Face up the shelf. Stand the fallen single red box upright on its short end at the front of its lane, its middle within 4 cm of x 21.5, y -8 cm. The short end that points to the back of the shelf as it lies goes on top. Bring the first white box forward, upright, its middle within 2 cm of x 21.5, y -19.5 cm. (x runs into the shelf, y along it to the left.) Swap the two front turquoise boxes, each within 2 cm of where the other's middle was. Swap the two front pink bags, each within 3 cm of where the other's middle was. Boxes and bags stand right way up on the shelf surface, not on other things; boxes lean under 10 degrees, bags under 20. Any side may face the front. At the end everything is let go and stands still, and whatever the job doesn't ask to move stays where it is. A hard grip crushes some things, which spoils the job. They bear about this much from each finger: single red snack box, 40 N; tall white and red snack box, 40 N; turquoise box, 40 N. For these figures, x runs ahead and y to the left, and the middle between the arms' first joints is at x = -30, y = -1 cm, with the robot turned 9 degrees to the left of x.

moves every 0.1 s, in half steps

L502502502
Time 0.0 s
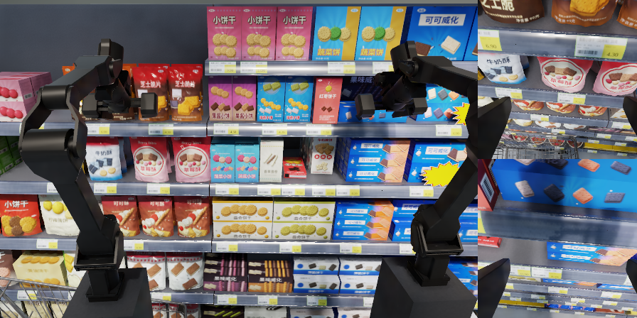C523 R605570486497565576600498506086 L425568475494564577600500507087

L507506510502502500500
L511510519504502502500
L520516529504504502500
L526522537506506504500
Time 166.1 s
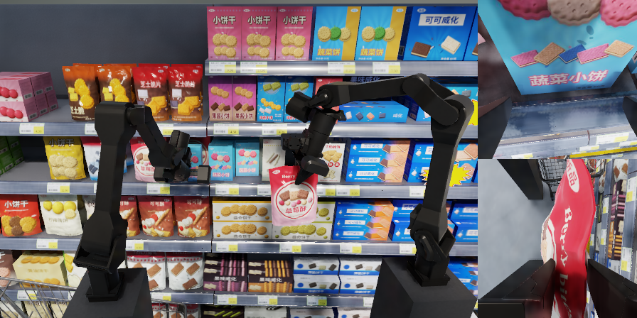C523 R539605446466594496496503600019 L459633509510565575599499487086

L499498510
L499500512
L503500512
L501500510
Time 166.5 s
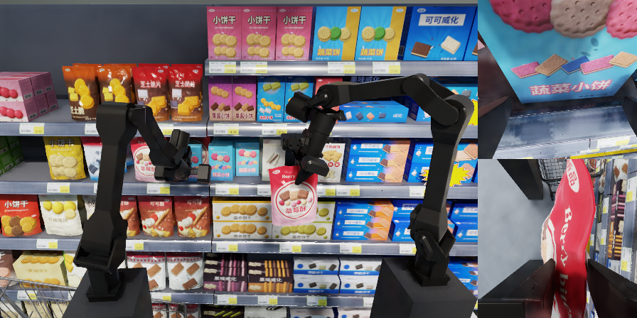C523 R539605446466594496496503600019 L459633511510565575599499487086

L500500508
L500500506
L500500504
L502500502
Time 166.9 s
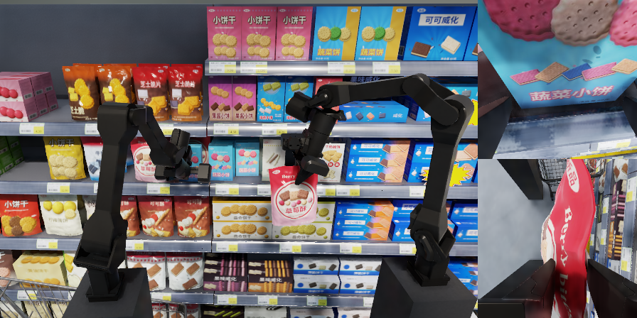C523 R539605446466594496496503600019 L459633512510565575599499487086

L504500502
L506500502
L504498504
L504498506500496500500
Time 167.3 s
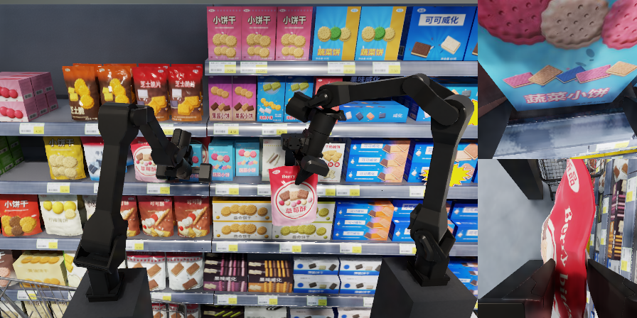C523 R539605446466594496496503600019 L460633512510565575599499487086

L500500508500490500500
L501498510500492500500
L500500508500494500500
L501498510
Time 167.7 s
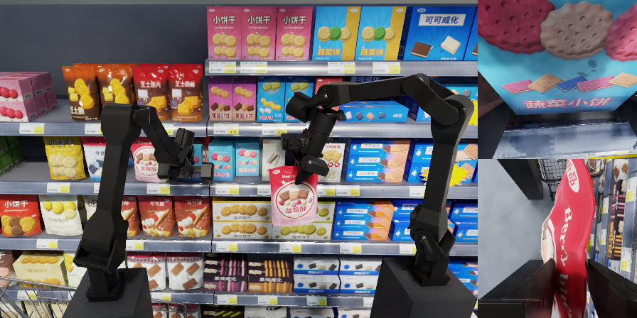C523 R539605446466594496496503600019 L460634514507565575600499491086

L498500508500496500500
L500498506
hold
hold
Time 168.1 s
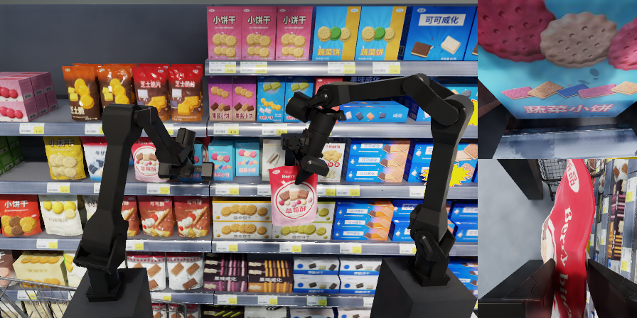C523 R539605446466594496496503600019 L460634515506565576600500493086

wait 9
L500502500500500500494
L500500500500500500494
L500500500500500500493
hold
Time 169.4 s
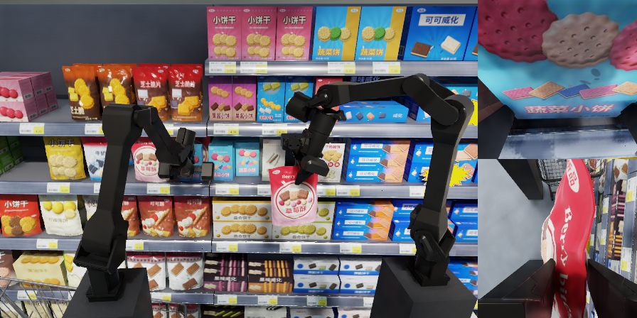C523 R539605446466594496496503600019 L460634515506565576600500493079

hold
hold
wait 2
L499494490
L499488484
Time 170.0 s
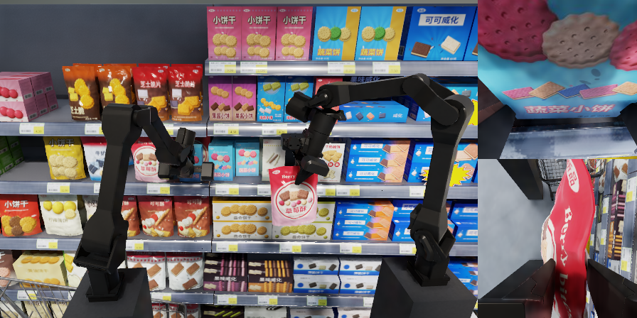C523 R539605446466594496496503600019 L460633514506566575600500493078

L499492488
L500494496
hold
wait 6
L499498486
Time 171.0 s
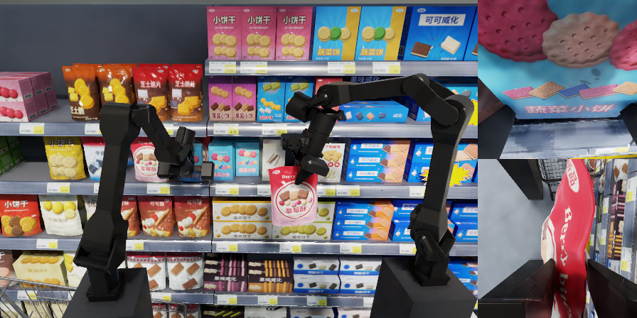C523 R539605446466594496496503600019 L460632512506565575600500493078

L502496454
L498500428
L499502436
L498500470
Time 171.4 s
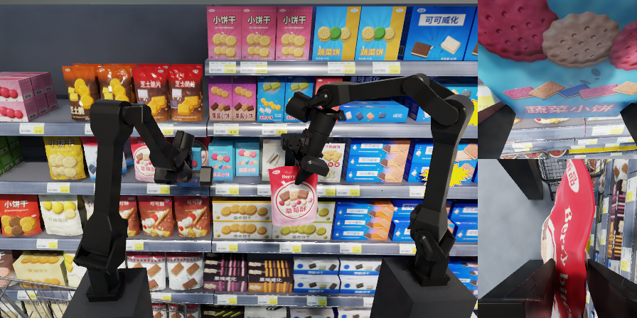C523 R539605446466594496496503600019 L460632501506565575600500492078

L498500492
hold
hold
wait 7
L520498507
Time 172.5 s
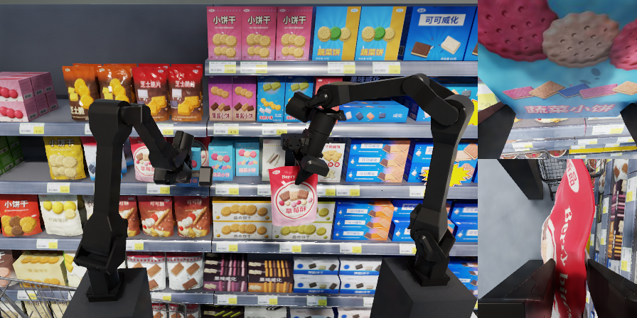C523 R539605446466594496496503600019 L460631501506565576600500493078

L575496516498504500500
L645492522498510500500
L695492512500512500500
L708492493502512500500
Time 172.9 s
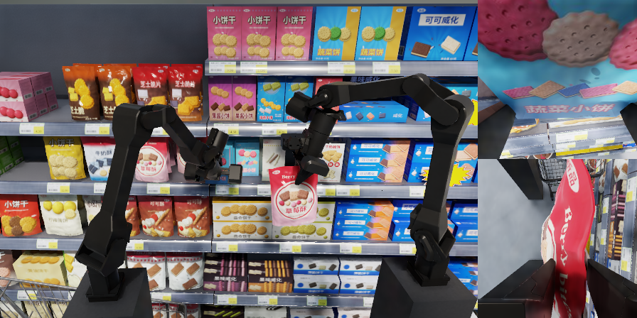C523 R539605446466594496496503600019 L490630504510566575599500486078

L683494474502510500500
L621498474500508500500
L549500487
L508504498
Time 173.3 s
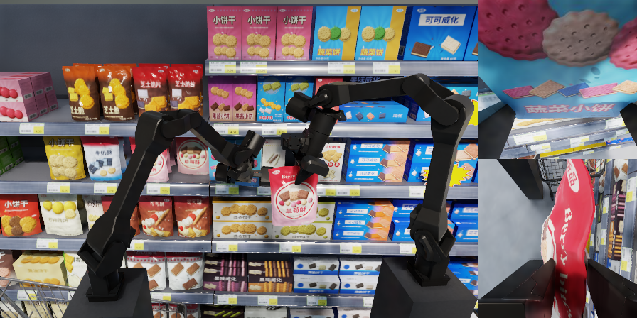C523 R539605446466594496496503600019 L510630500513565574598500482078

L498502502
hold
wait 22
L501502516
L503504554500494500500
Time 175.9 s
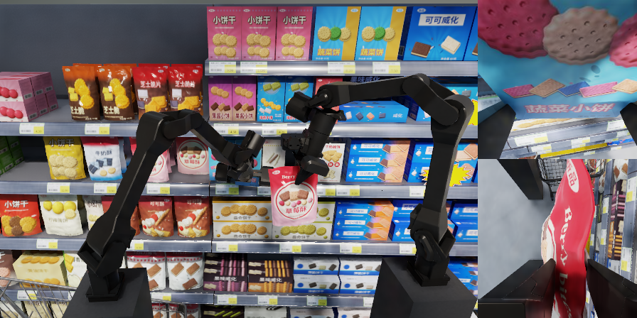C523 R539605446466594496496503600019 L511631503513565575598501483078

L502506584502492500500
L500508572500494500500
L500504532
L500498506
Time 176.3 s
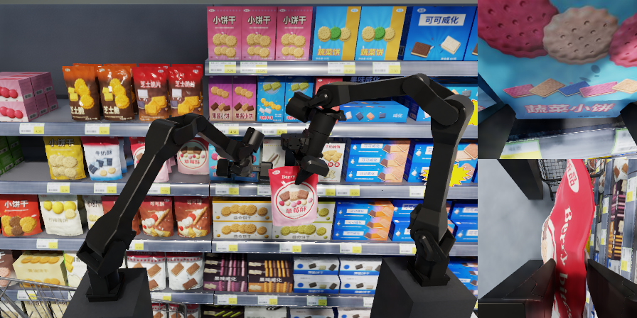C523 R539605446466594496496503600019 L510633514509566575599501486078

hold
hold
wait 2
L502502502500500500509
L502506502500500500509
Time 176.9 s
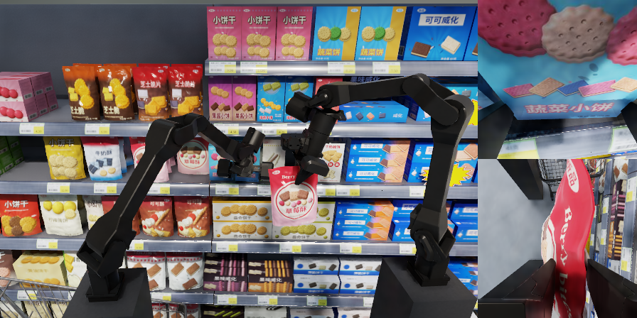C523 R539605446466594496496503600019 L511632513510566575599501486084

L500506500500500500506
L500506498
L500506498
L498504500
